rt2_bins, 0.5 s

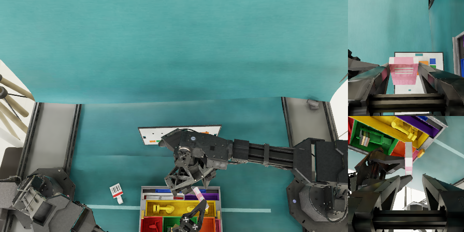R 9 -54 216, -30 -18 -94, 51 -86 0, 32. L -34 -71 158, 80 -61 1, 0 -1 -100, 38. Camera -147 -4 1031, 42 3 -91, 2 -100 -2

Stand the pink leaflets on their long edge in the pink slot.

0 121 125 109 128 128 128 146 128 128 128 128 128 128 143
